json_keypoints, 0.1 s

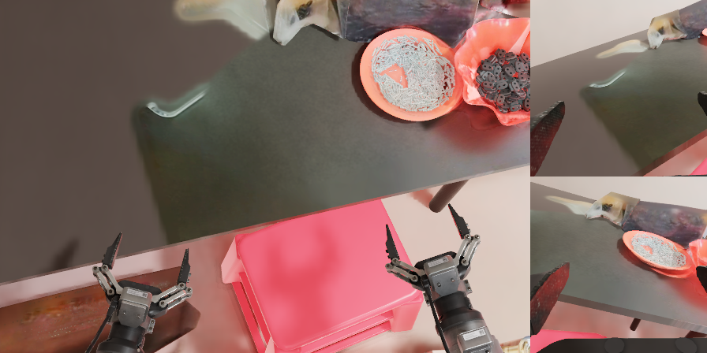R 426 -205 750, 96 19 -19, 24 -94 25, 100. L 395 208 755, 96 -21 -20, -23 -97 -12, 100. Camera 144 44 1755, 33 -1 -94, -3 -100 0
{"right": {"points": [310.1, -227.7, 772.9, 411.4, -148.5, 734.3, 439.8, -261.5, 765.0]}, "left": {"points": [280.2, 232.5, 779.1, 381.2, 149.7, 747.9, 409.1, 265.9, 762.0]}}

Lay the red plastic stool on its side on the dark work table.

{"right": {"points": [307.7, -227.2, 745.3, 405.7, -146.8, 701.1, 439.5, -252.1, 748.5]}, "left": {"points": [261.4, 245.3, 754.4, 357.9, 159.1, 718.5, 392.9, 271.0, 745.9]}}
